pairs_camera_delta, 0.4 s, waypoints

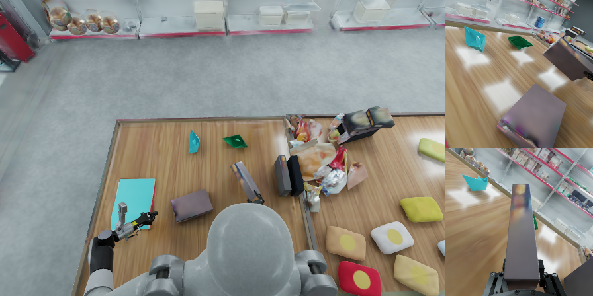R 167 261 1241, -31 -77 55, 79 -53 -30, 39. L -357 349 1199, 68 -31 66, 73 30 -61, 0. Camera 1332, 0 -50 -87

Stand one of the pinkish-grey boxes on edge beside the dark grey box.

R: position x=+74 y=-31 z=+1 rotation rx=-14.1 ry=-0.6 rz=+22.6 grip=-39 | L: position x=+0 y=+0 z=+0 rotation rx=+0.1 ry=+0.0 rz=-0.2
